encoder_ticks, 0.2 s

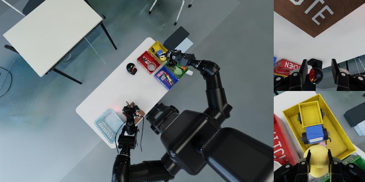R joints 73 -37 -11 48 142 -28 35, 514 -452 137, 41 -26 -88, -49 -87 3, 31. L joints -105 36 41 -106 60 -11 13, 394 135 185, 42 -33 -85, 65 76 3, 47. Camera 385 66 1047, 7 -7 -100, -71 -71 0
2883,1632,1924,2589,3667,1731,2444,31,849,2457,2509,842,2736,1923,2193,47

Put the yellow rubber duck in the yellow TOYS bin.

2852,1638,1988,2563,3634,1716,2461,0,849,2457,2509,842,2736,1923,2193,48
